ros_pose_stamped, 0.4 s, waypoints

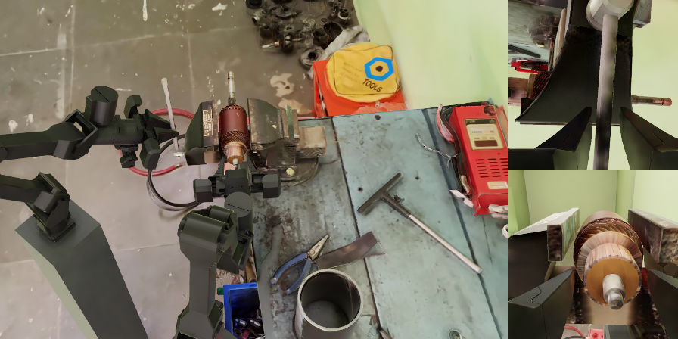R 341 -28 130, 72 70 -1, 70 -72 1, 50. L 307 134 142, 80 -47 -38, 47 88 -8, 19. Camera -248 -594 1325, 42 36 -83, 65 -76 -1
right_pose: {position: {x: 0.3405, y: -0.0280, z: 0.1304}, orientation: {x: -0.657, y: -0.270, z: -0.653, w: 0.262}}
right_gripper: {position: 0.0503}
left_pose: {position: {x: 0.3067, y: 0.1337, z: 0.1417}, orientation: {x: 0.182, y: 0.811, z: -0.169, w: 0.530}}
left_gripper: {position: 0.0185}

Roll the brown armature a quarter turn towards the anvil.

right_pose: {position: {x: 0.3410, y: -0.0257, z: 0.1310}, orientation: {x: -0.656, y: -0.273, z: -0.652, w: 0.265}}
right_gripper: {position: 0.0000}
left_pose: {position: {x: 0.3066, y: 0.1340, z: 0.1415}, orientation: {x: 0.182, y: 0.811, z: -0.169, w: 0.530}}
left_gripper: {position: 0.0180}
